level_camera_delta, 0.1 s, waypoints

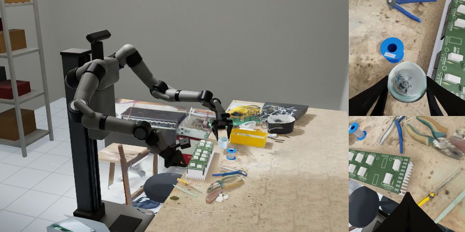R 43 750 1443, 69 68 25, 5 30 -95, 0. L 245 757 1745, 3 73 -69, -100 -2 -6, 53. Camera 833, 0 34 94, 100 0 0

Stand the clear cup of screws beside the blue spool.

R500500501500499501500 L507508495498499498487
